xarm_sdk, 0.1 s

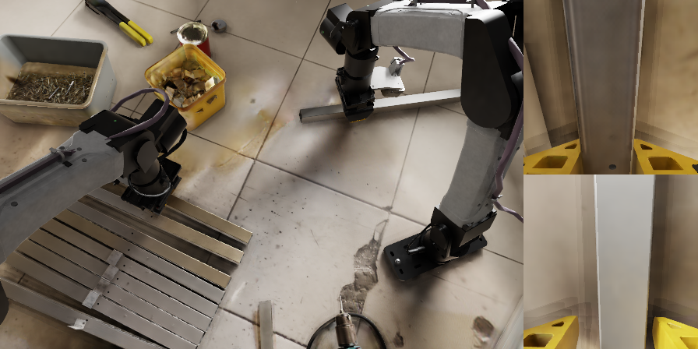R 346 -387 20, -4 -17 -98, -98 20 1, 42. L 282 72 15, 0 0 -100, 69 -72 0, 23. Camera 0 -12 683, 36 -17 -92, -36 -93 3
right.set_servo_cartesian([345.7, -386.8, 20.0, 179.4, -10.0, -101.7])
right.set_gripper_position(381)
left.set_servo_cartesian([282.3, 71.6, 15.5, 179.8, 0.0, 43.8])
left.set_gripper_position(205)

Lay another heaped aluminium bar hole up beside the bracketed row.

right.set_servo_cartesian([340.2, -387.2, 14.1, 178.6, -9.9, -101.5])
right.set_gripper_position(369)
left.set_servo_cartesian([274.4, 81.0, 11.3, 181.1, 0.1, 43.7])
left.set_gripper_position(0)
